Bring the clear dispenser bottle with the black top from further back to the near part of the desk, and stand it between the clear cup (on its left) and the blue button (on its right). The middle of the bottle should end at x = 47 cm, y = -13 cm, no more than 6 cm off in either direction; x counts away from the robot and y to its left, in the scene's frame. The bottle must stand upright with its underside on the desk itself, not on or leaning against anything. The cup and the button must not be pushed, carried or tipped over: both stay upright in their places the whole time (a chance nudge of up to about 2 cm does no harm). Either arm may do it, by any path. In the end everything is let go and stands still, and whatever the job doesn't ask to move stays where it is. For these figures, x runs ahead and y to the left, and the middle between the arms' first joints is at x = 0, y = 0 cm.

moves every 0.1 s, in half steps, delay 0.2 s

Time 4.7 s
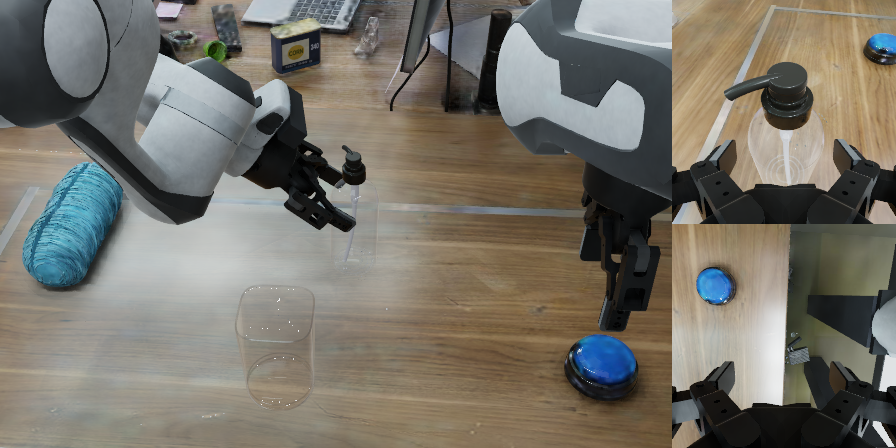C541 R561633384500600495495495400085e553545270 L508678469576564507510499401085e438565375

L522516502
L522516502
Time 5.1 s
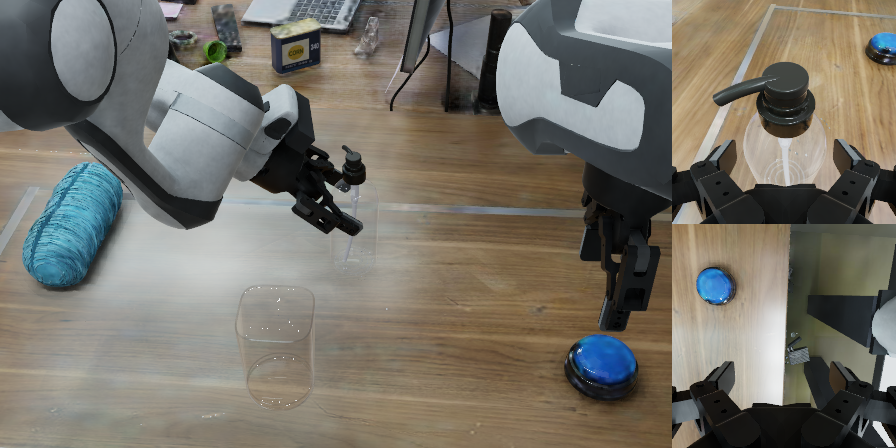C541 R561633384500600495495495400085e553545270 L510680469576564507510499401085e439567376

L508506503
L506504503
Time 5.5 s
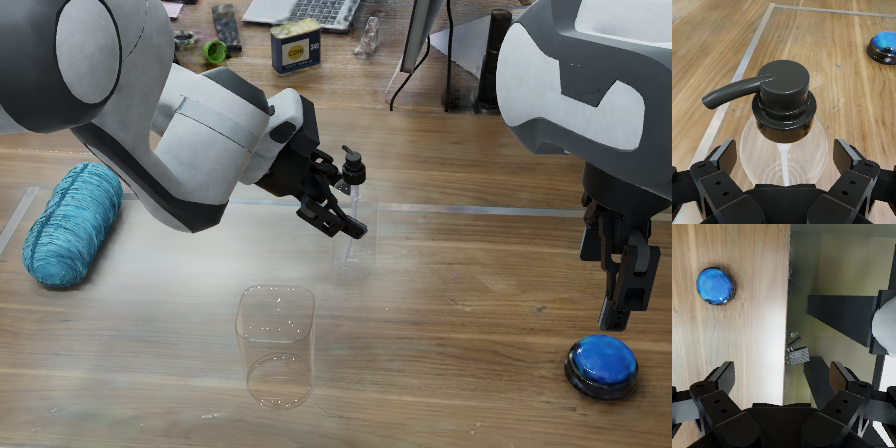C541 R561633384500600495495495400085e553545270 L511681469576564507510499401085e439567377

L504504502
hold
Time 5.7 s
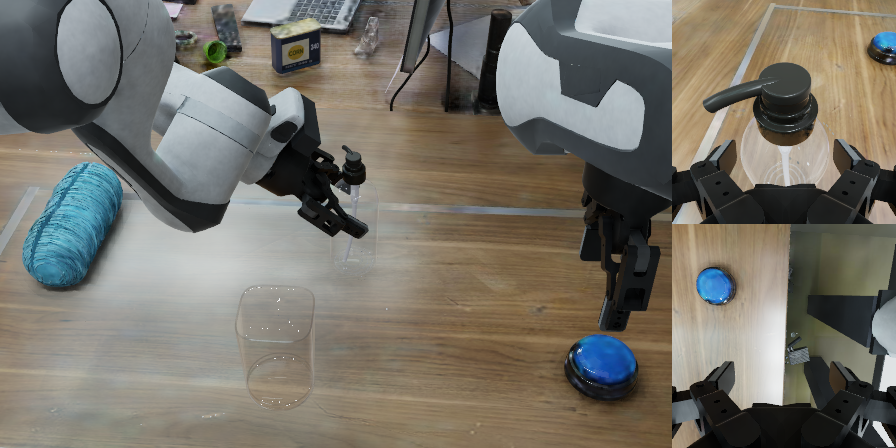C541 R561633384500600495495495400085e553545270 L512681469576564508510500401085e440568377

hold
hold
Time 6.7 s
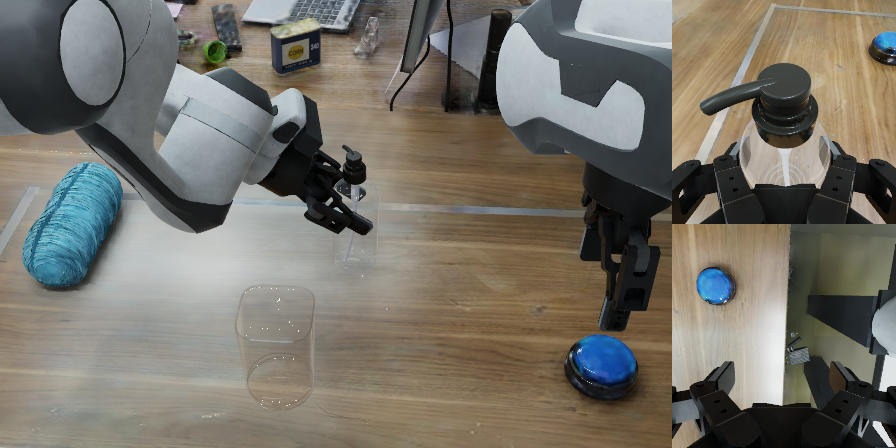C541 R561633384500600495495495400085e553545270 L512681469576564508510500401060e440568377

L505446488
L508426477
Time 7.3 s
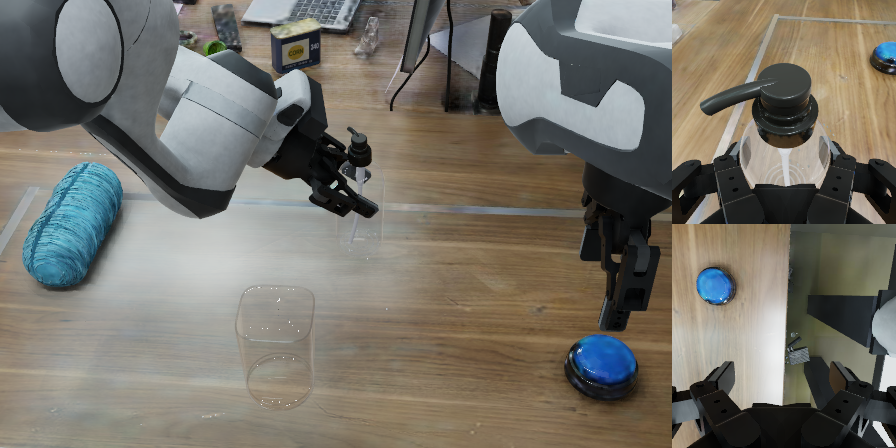C541 R561633384500600495495495400085e553545270 L514673471577563510510503401060e441565374

L491492469492500501490
L492492473492500501490
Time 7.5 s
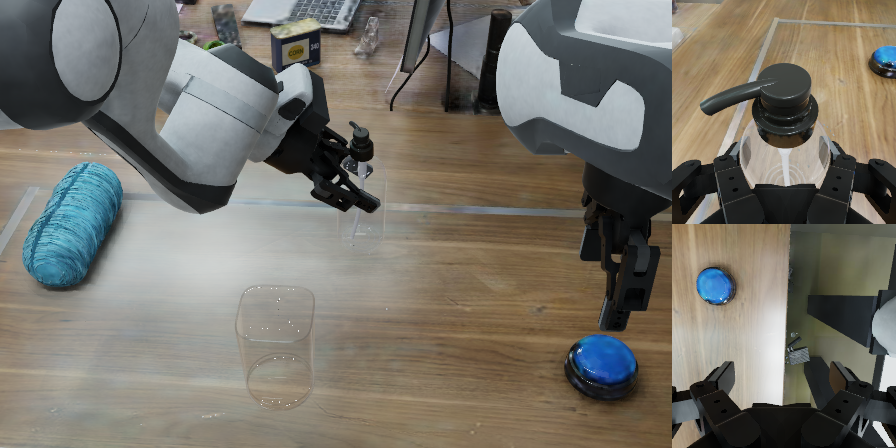C541 R561633384500600495495495400085e553545270 L514673471577563510510503401060e441564374

L492488475492500501490
L492486477492500501490
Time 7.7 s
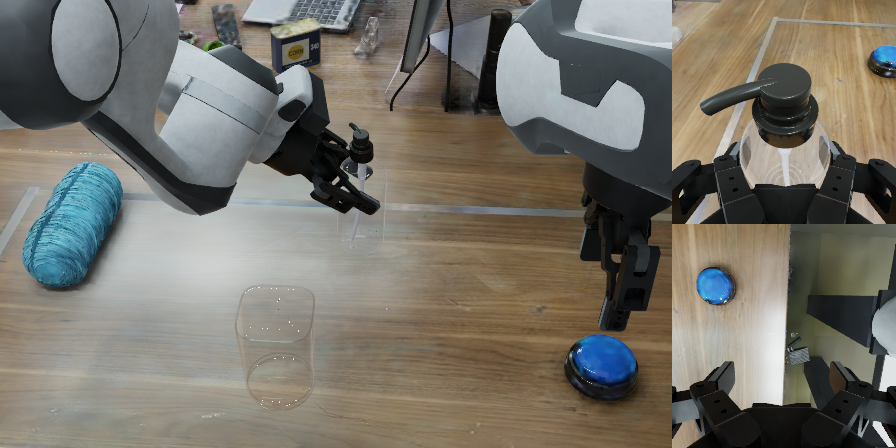C541 R561633384500600495495495400085e553545270 L514673470577564510510503401060e441564374

L492486477494500501490
L492486477494502501490
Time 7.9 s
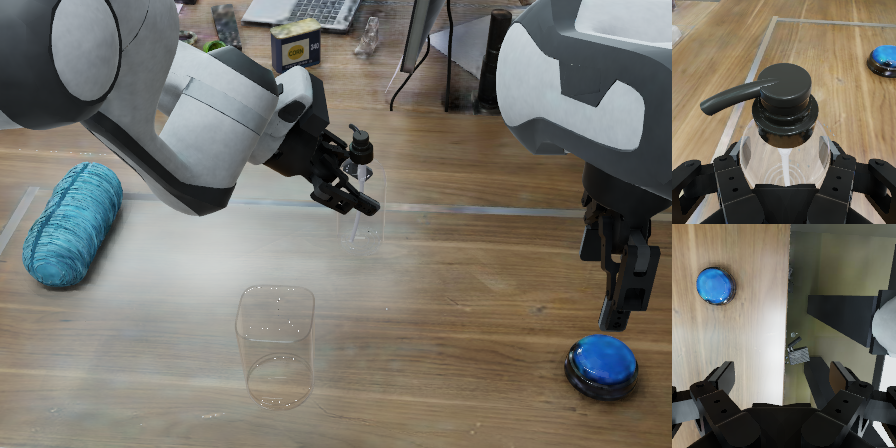C541 R561633384500600495495495400085e553545270 L514673470577564509510502401060e441564373

L492486477494502501490
L492486477494502501490
L492486477494502501490
L492486477494502501490
L492488479494500501490
L493490483
L495496488
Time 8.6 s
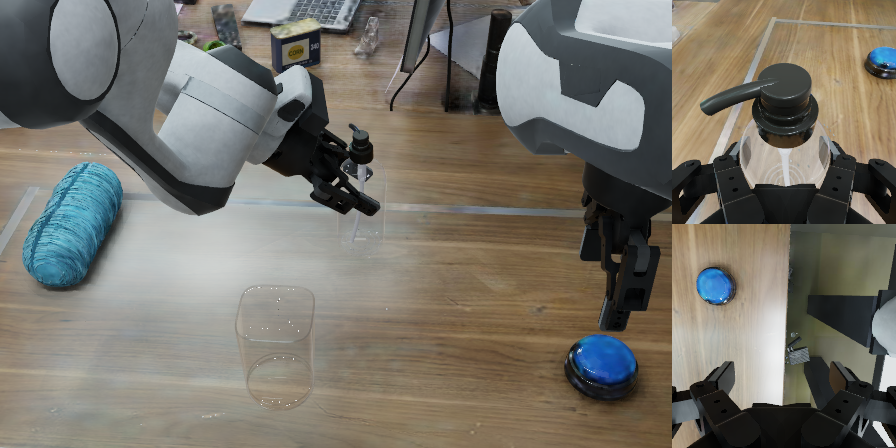C541 R561633384500600495495495400085e553545270 L514672469577563509510501401060e440563373

L495498492
L498502494
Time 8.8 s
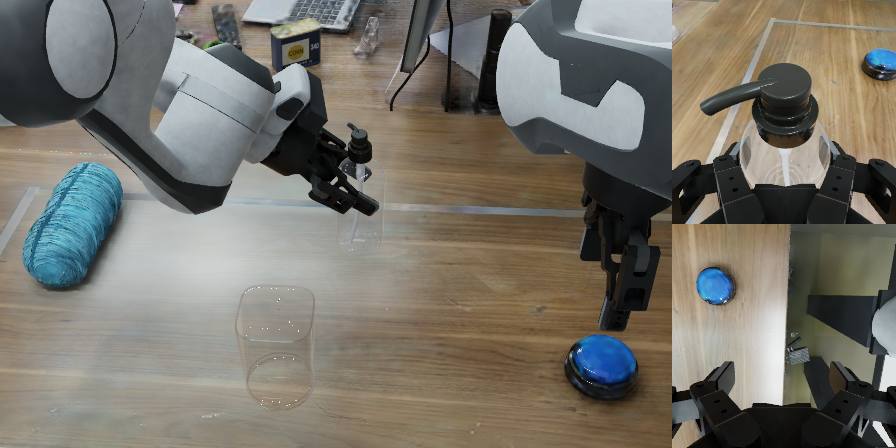C541 R561633384500600495495495400085e553545270 L514671468577564509511501401060e440562372

L498502496
L498502496
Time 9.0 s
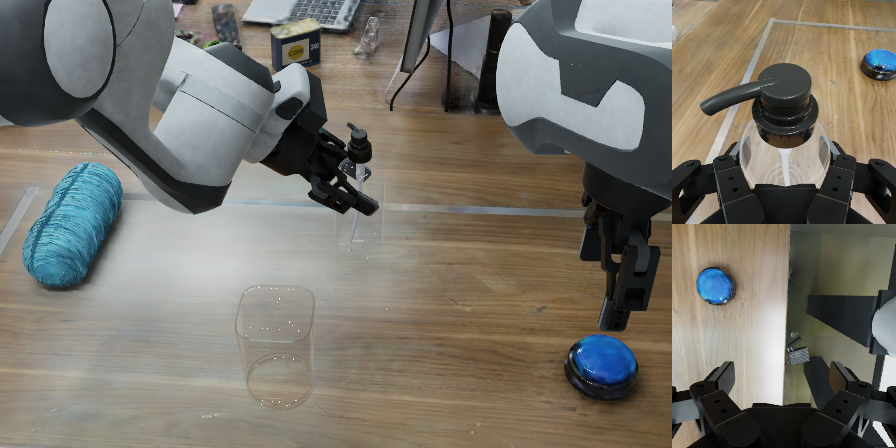C541 R561633384500600495495495400085e553545270 L513671468577564508511501401060e440562372

L498500496
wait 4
L512494473
L526488448
L540486424
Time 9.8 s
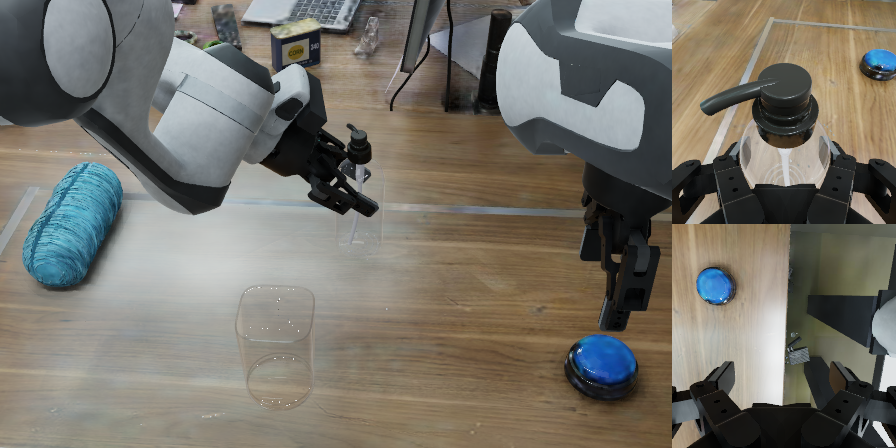C541 R561633384500600495495495400085e553545270 L513671467577564508511500401060e440561371

L551484413
L546486422
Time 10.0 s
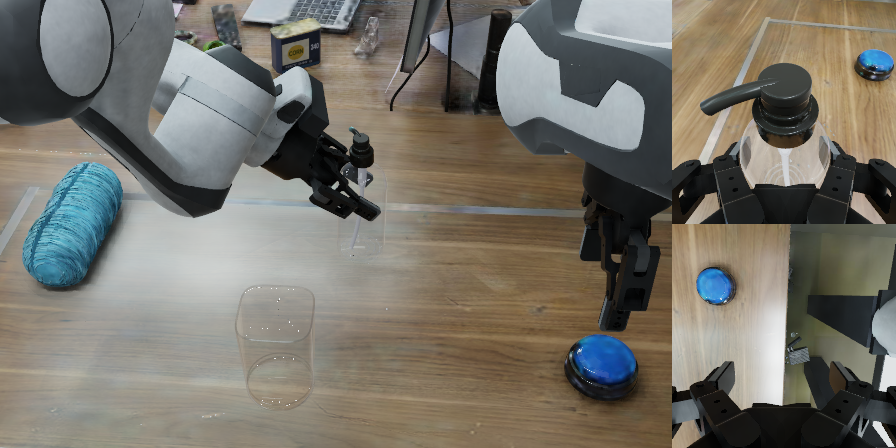C541 R561633384500600495495495400085e553545270 L516671462577564506509498400060e441560369

L544492422504498504490
L540496422506498503490
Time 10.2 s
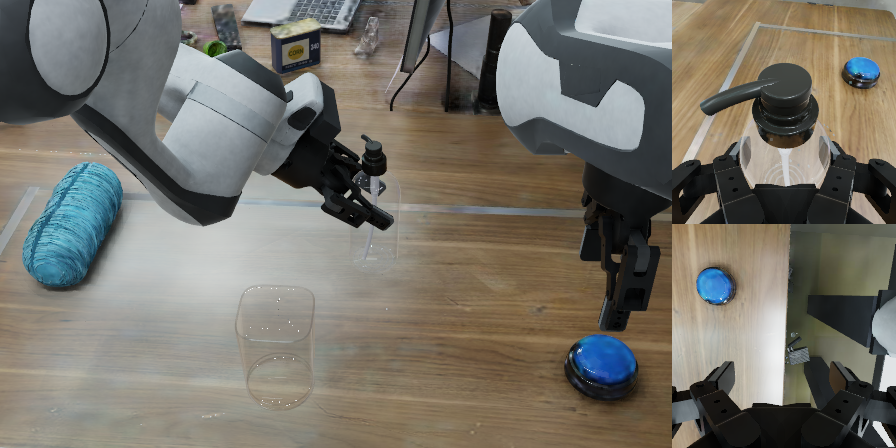C541 R561633384500600495495495400085e553545270 L520669455577563505509497400060e442557366

L534500431506498503490
L536506427508498503490
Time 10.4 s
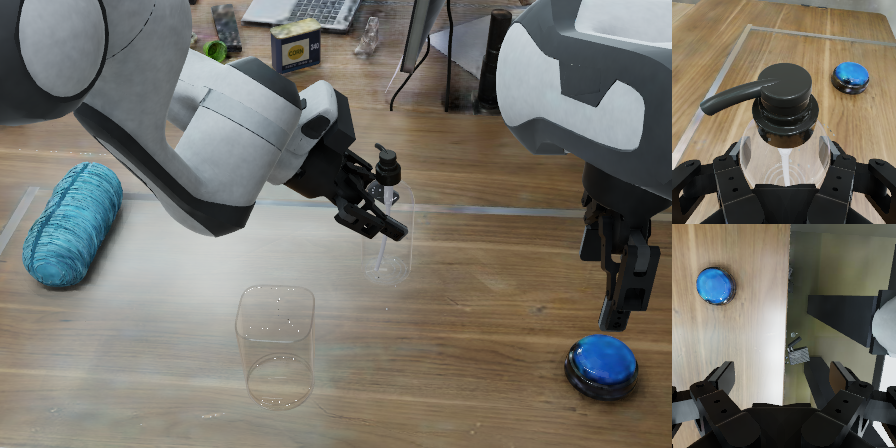C541 R561633384500600495495495400085e553545270 L524669450577563505509496400060e443555363

L538510425508498503490
L536512431508498503490
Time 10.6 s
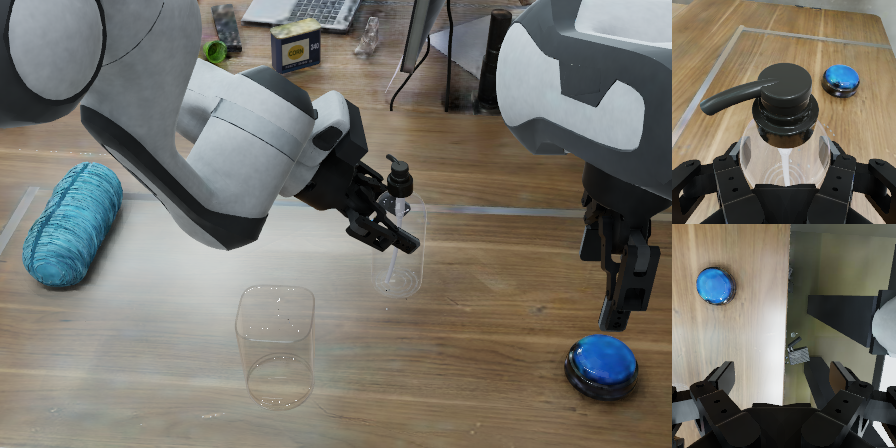C541 R561633384500600495495495400085e553545270 L526669444577564505509496400060e444553361

L536522431506498503490
L535526437506498503490
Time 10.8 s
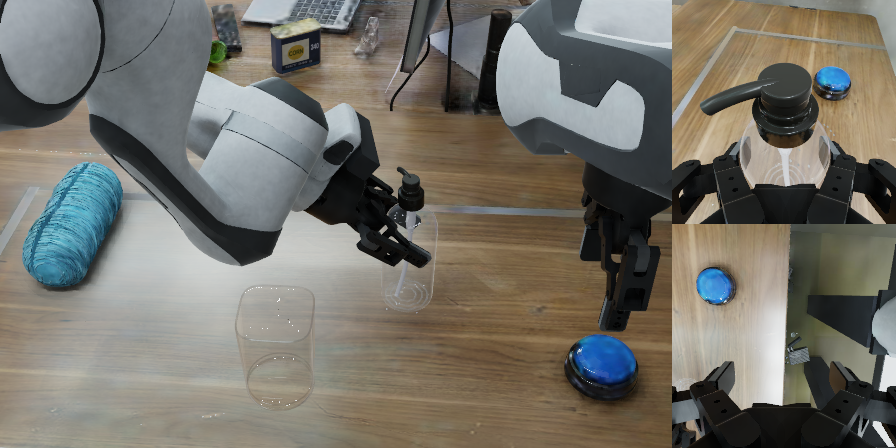C541 R561633384500600495495495400085e553545270 L530670438577564505509497401060e445552359

L532530445506498503490
L523524462506500503490
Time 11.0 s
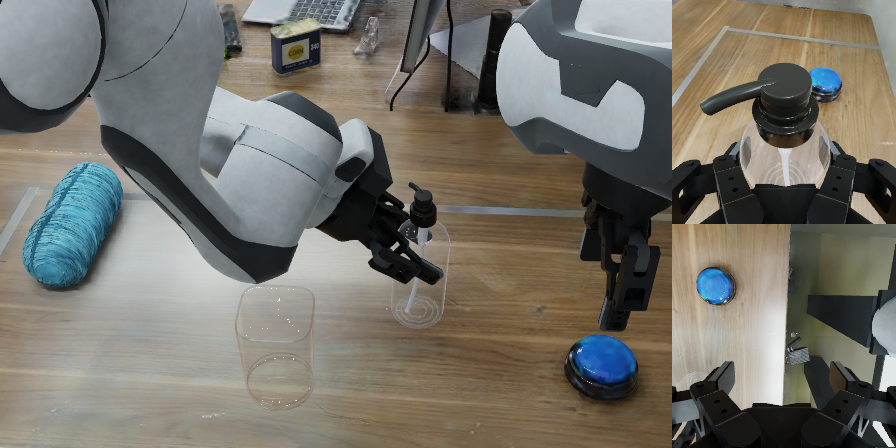C541 R561633384500600495495495400085e553545270 L532671432577564505510497401060e446551357

L518526474506500501490
L513528485508498501490
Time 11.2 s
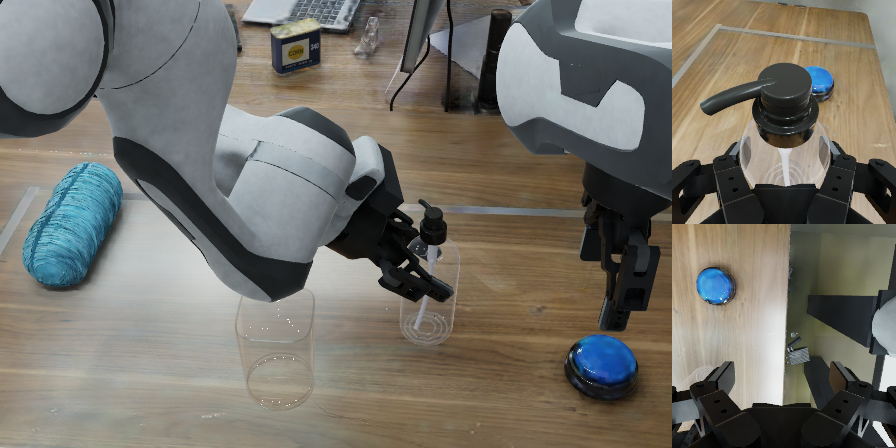C541 R561633384500600495495495400085e553545270 L535673428577564505509496401060e447551357

L511532491508498501490
L513534491506498501490
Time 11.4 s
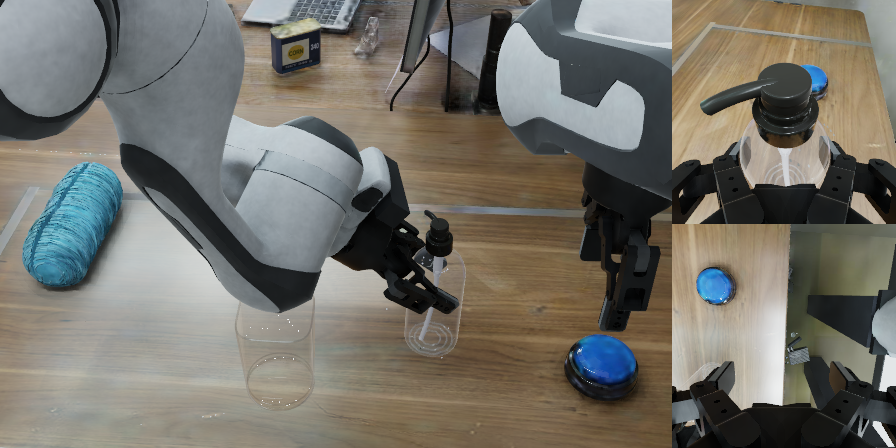C541 R561633384500600495495495400085e553545270 L535674426577564505509497400060e447551357

L513534493
L514530497
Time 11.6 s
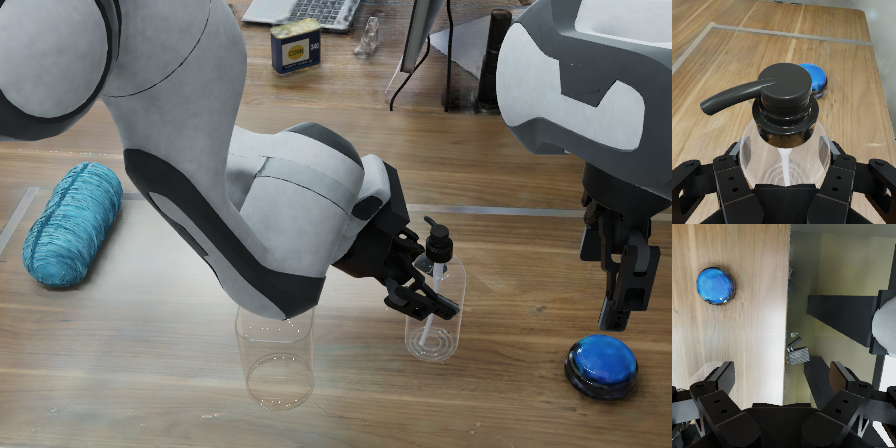C541 R561633384500600495495495400085e553545270 L535676425577564506510498401060e448551357

L512530501
L512530505
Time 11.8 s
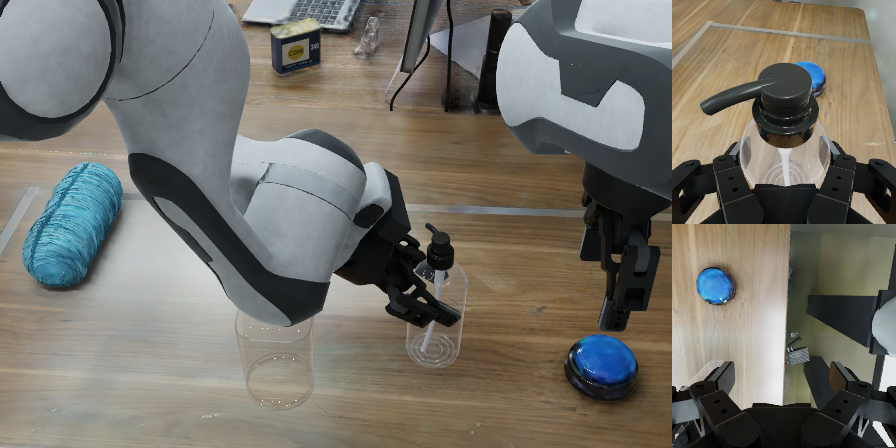C541 R561633384500600495495495400085e553545270 L536677424577563506510497401060e448552357

L512530505
L513528507
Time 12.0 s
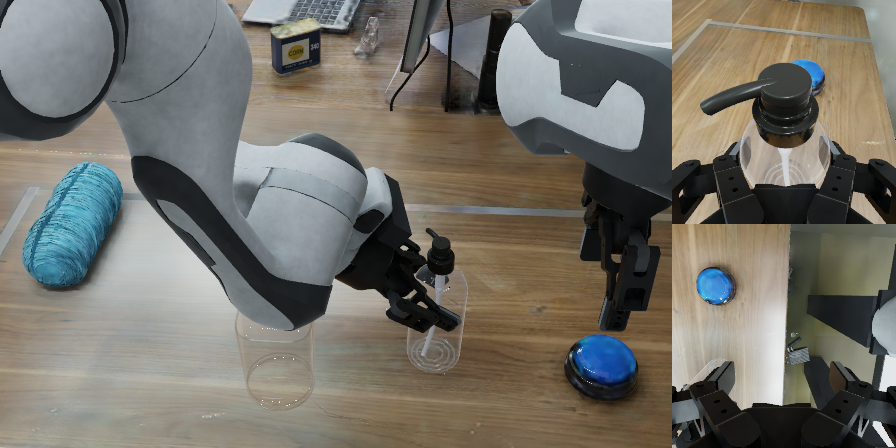C541 R561633384500600495495495400085e553545270 L536678423577563506510497401060e448552358

L513524509
L513518511
